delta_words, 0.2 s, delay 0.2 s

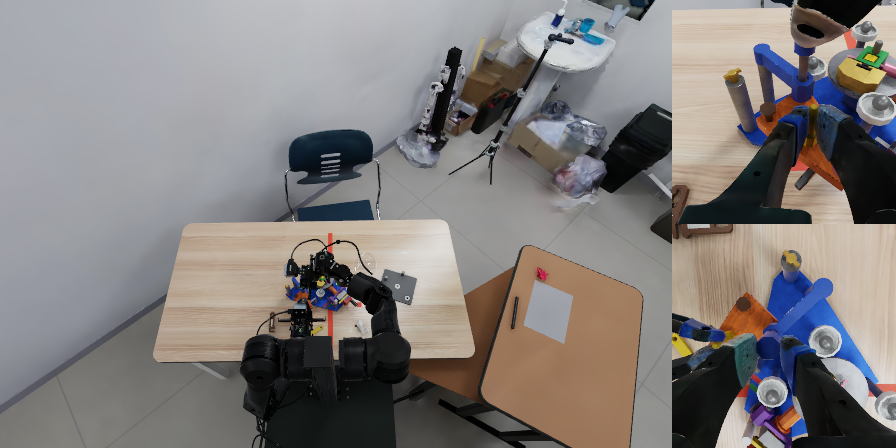R -134 1213 491, -44 90 -2, 2 3 100, 13. L -129 1248 446, -1 24 97, 100 0 1, 6. Camera 1359, -1 85 53, 100 1 0

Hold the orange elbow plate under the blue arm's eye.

R right 1 down 6 away 1 tipaway 0 close 13 L right 0 close 6
